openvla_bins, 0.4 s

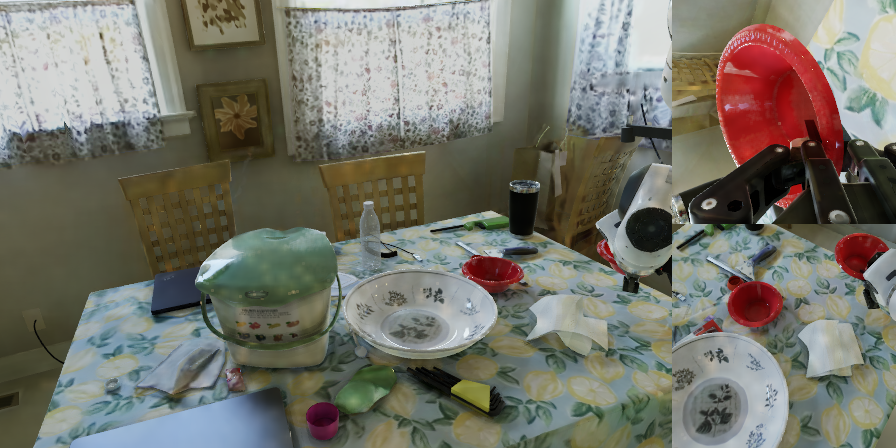R 659 101 1008, 46 27 85, -27 95 -16, 14. Camera 614, -7 -93 -37

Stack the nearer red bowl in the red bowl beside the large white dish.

129 129 128 129 128 128 41
